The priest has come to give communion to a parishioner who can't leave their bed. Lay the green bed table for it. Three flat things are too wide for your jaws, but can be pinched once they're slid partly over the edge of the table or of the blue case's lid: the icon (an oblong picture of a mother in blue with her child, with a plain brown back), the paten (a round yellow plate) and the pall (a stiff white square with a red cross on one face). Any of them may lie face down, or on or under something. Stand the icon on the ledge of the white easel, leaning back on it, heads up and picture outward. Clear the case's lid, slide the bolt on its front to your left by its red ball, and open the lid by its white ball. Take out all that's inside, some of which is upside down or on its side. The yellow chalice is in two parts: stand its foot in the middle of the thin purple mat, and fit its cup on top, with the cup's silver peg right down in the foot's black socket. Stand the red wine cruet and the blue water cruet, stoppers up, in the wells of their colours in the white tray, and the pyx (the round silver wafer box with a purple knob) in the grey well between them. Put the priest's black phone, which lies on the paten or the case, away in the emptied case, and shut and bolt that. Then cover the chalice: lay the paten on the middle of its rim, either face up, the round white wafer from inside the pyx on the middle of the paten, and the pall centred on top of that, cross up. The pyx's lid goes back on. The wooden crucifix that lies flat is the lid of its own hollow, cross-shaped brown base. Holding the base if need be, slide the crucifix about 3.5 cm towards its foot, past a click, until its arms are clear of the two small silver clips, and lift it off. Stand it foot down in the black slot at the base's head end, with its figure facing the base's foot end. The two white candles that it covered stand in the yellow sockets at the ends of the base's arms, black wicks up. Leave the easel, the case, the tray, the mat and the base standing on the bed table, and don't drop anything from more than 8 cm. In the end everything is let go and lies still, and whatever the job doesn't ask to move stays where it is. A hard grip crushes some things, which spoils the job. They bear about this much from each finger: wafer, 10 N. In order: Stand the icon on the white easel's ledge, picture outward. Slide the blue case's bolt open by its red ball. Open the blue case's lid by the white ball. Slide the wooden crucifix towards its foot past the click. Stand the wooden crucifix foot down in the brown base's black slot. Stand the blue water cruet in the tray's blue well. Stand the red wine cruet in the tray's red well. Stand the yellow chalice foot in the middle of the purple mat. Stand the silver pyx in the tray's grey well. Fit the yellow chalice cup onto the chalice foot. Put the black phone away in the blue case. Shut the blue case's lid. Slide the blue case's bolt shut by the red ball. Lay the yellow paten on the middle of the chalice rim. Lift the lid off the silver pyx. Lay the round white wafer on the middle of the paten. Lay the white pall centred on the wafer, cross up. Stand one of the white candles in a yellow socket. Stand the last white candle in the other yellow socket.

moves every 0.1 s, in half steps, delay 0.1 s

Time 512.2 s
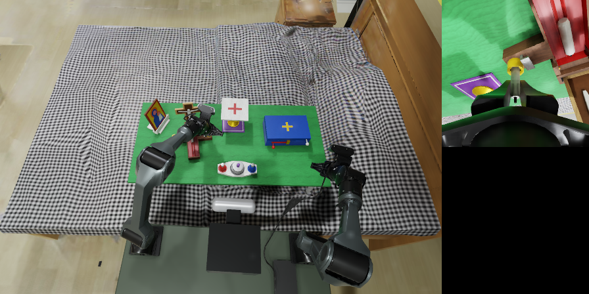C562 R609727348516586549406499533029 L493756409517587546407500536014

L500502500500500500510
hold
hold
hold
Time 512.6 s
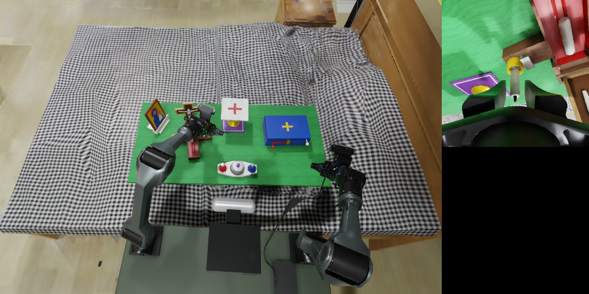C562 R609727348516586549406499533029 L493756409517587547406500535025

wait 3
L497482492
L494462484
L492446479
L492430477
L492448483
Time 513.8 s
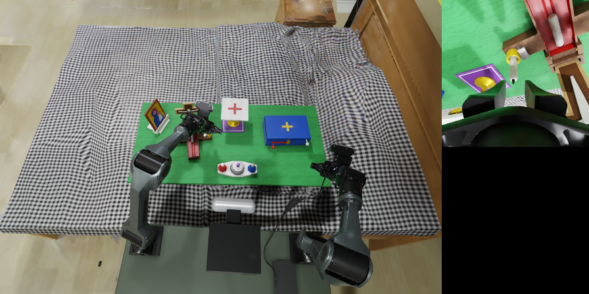C562 R609727348516586549406499533029 L491747406517586547407499536025

L499494494
L500494496
L500494498
L500496498
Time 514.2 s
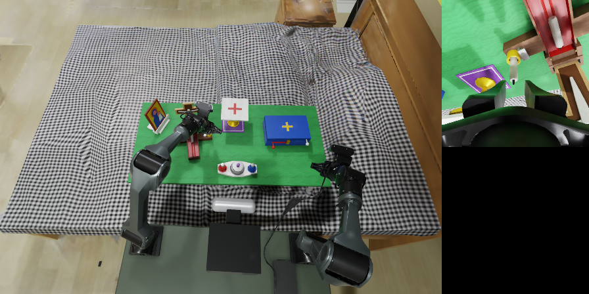C562 R609727348516586549406499533029 L491747406517587547406499535025

hold
hold
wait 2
R473502509500492500494 L479496488500496500500
R448504519498482498494 L459490474500494500500
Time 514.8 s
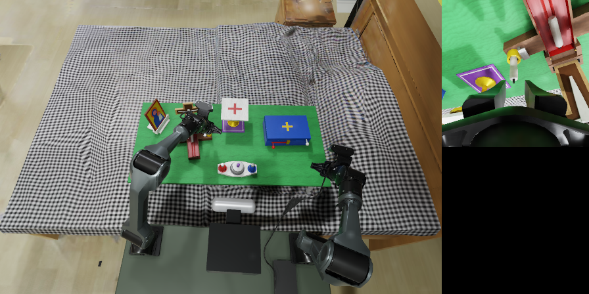C562 R608727348516586549406499533028 L491747405517587546406499535025

R424504528496476496500 L442486465502490500500
R419504530496474496500 L435482468504486500500
R417502532496474496500 L431482469504484500500
R444502522496482498500 L452488483504488500500
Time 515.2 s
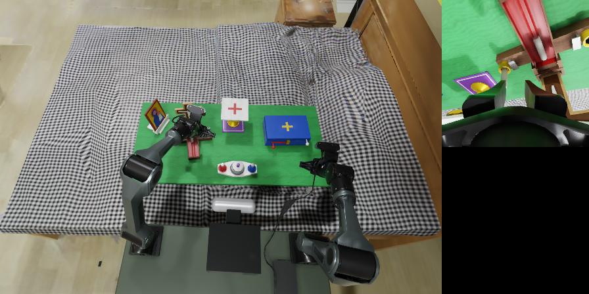C562 R597728352511586549402501520024 L482744398514588546405499531025

R444500522496484496500 L452490481504488500500
R436500522495482494500 L445490475504486500500
R420500528497478494500 L432490466504484500500
R444500520498484496500 L448496479502486500500
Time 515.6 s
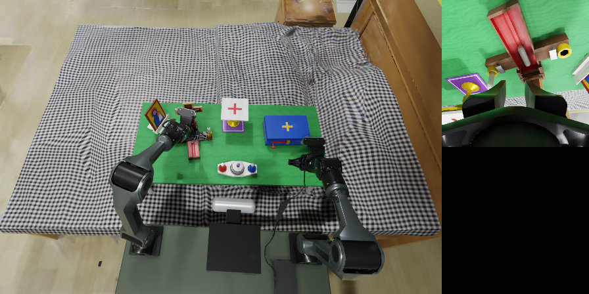C562 R586728356507587549400503509024 L473741392511587548403499524025

R444500520500486496500 L448496479502486500500
R436498522499484494500 L441496476502484502500
R422496528499482492500 L432496466502482502500
R444496522499486494500 L448500479502486502500
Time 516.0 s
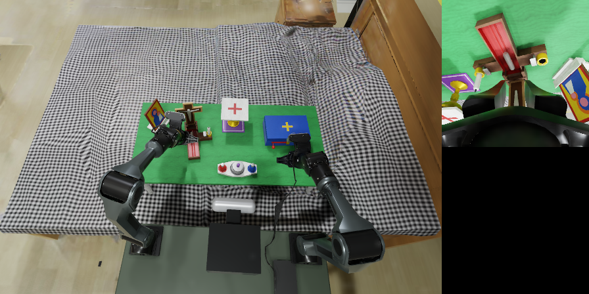C562 R575729360503588548400504499024 L464738387507586550401500515025

R446496519501488494500 L448502479500486502500
R440496522501488494500 L441502474500484502500
R426494525503486492500 L432500466500480502500
R446492519503490494500 L447506475498484502500
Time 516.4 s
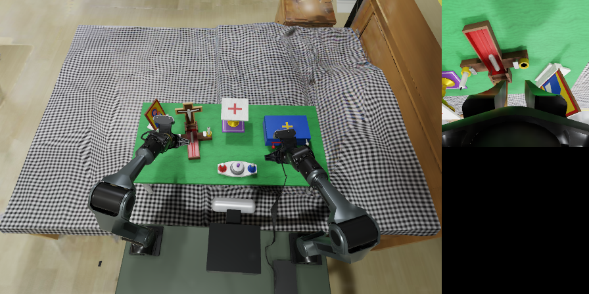C562 R564729365501588548401506491024 L455734381503585552400500506025

R448492519503492494500 L445506475498484502500
R442492522505492493500 L439508470496484502500
R428492527507490493500 L428506461494482505500
R448488519507492493500 L445512471494486505500
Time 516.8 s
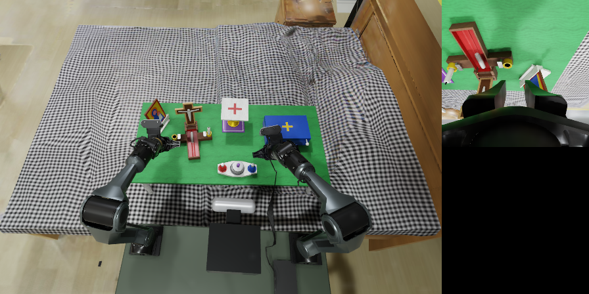C562 R553730369500587549401508486024 L446731376499584555400501496025

R448486521508494495500 L445512469494486505500
R442484524510496495500 L439512468494484503500
R431486529512494495500 L428510461492482503500
R452484519510496495500 L447514471492488503500
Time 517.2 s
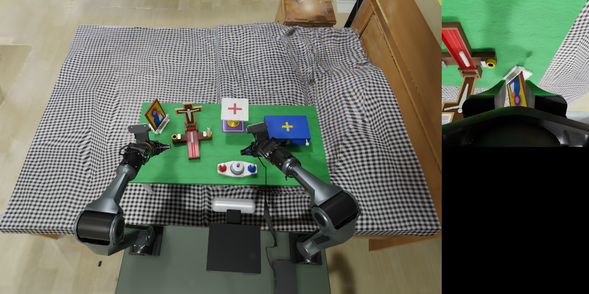C562 R542731374499586551402509483024 L436729371493583556401501487025

R452482519510496495500 L449514471490488503500
R446480525512498497500 L443514467490488503500
R432478529516498496500 L432512460490486501500
R452476521514498497500 L449516471490490501500
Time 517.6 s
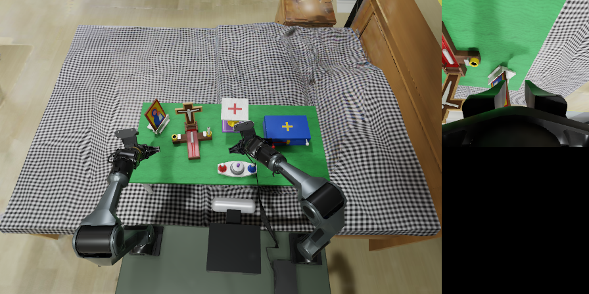C562 R531733378498585553402510481024 L427726365488583555402500479025

R452474521514498499500 L451516471492492501500
R446472525516500498500 L445516469492490499500
R433472531518500500500 L432514462492490499500
R454468523516500498500 L451516475490494499500
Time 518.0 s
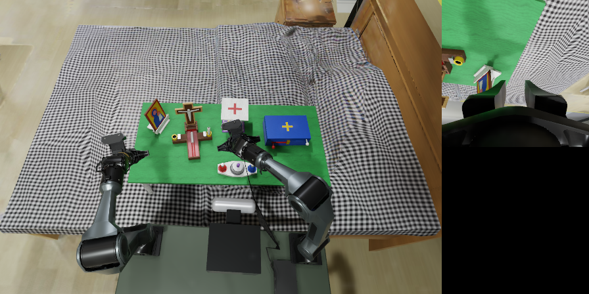C562 R520735382497582556402510481024 L417724359484582555404500472025

R454466523516500500500 L475520490490498499500
R448464527518502502500 L494526503490500497500
R435464533522502504500 L497526506492500497500
R454460523520502502500 L497524506492498497500
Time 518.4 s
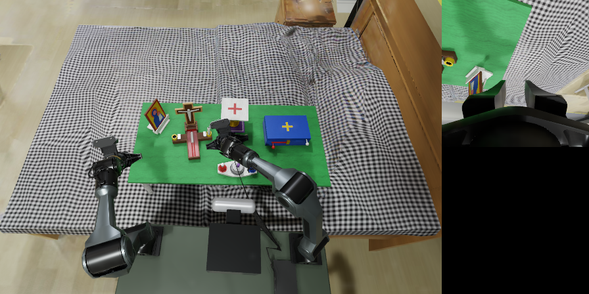C562 R509737386496580560402509481024 L413723355482582554404499471025

R454458523520502502500 L499524508492498497500
R447454529523504506500 L499524506492498497500
R435454535525504508500 L497516506
R454450525520504504500 L496508504
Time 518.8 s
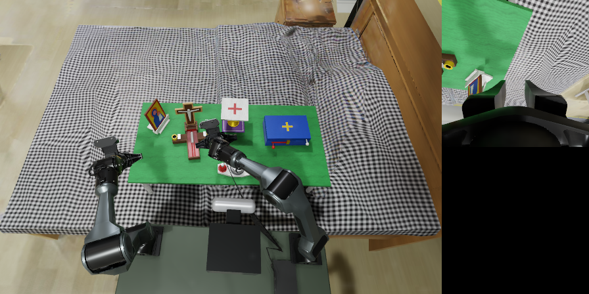C562 R498741390494576564402507483024 L413726356483584551405499470025

R454450525523504506500 L496500504
R449448529525504508500 L498498504
R441446534527506509500 L498496504
R454440527523504508500 L498496502
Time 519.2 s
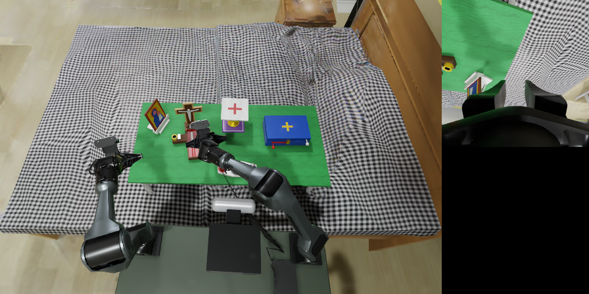C562 R488745394492573568401504485024 L413727356484585550405500470025

R464438522523504508500
R472432521523504508500
R474430523523506508500
R476426520523504508500
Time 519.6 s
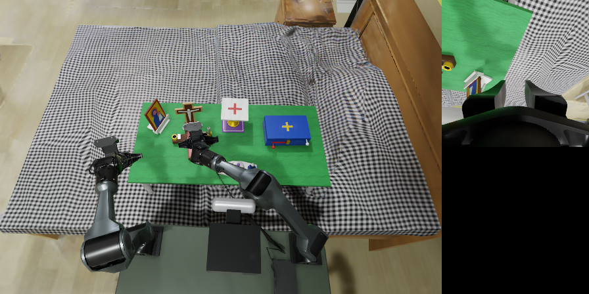C562 R480750397491569571401501486024 L413726356483585550405500469025

R482420518521504506500
R487416515521504506500
R489412515521504506500
R491412513520504504500
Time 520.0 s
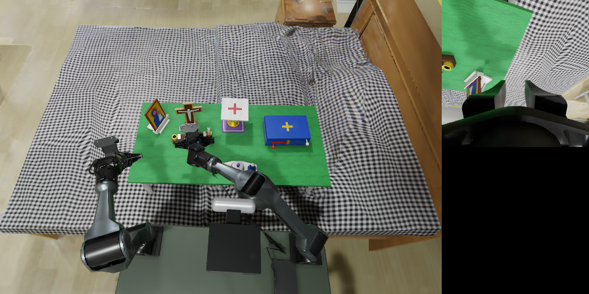C562 R476753399489567573401498487024 L413726356483585550405500469025

R491410513520502504500
R491408515520502504500
R495406513519502504500
R499402512519502504500
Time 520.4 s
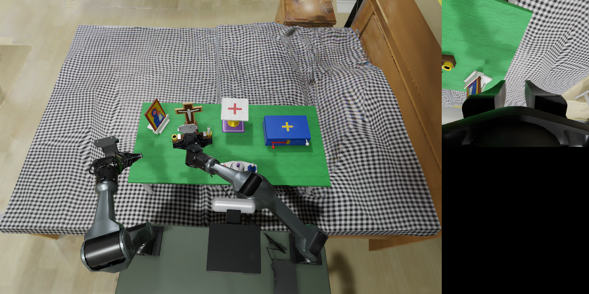C562 R474755399489566574401497487024 L413726356483585550405500469025

R503400510518502502500
R503400510518502502500
R503400508518502502500
R503400508518502502500
R503406508517502504500
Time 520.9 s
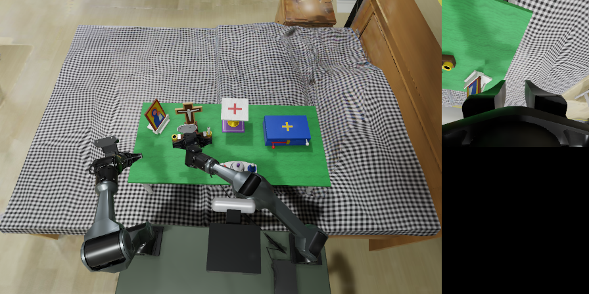C562 R474753400489565576401498487024 L413726356483585550405500469025

R503424506511502505500
R502454504506502501500
R502484502
R502500500
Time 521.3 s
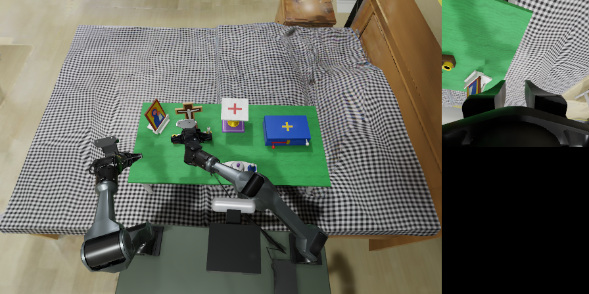C562 R473742401489560579401496489024 L413726356483585550405500469025

R500504498
R498504498
R498504498
hold
hold
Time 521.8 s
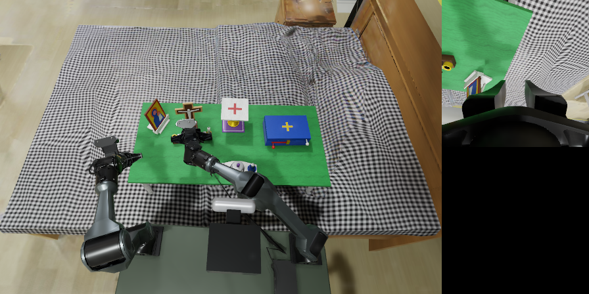C562 R473742401489560580401497488024 L413726356483585550405500469025

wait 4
R500522498498500500500
R500542496496500498500
R497558494494498499500
R495568494492498499500
R495568494492498499500
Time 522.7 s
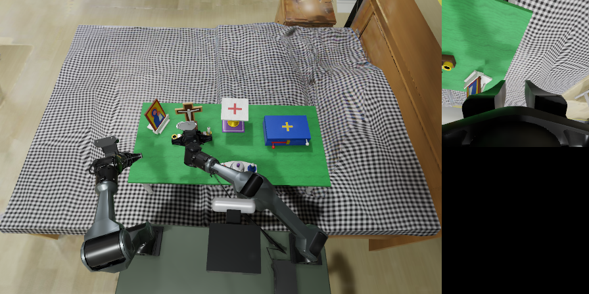C562 R474748400490561578401498488024 L413726356483585550405500469025

R496564496494498499500
R496544496
R496538500
R497536506
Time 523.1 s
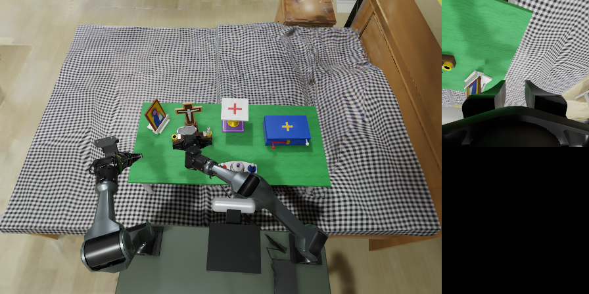C562 R474757400490564576401499488024 L413726356483585550405500469025

R497526506
R497522510498500502500
R497514514
R498510516
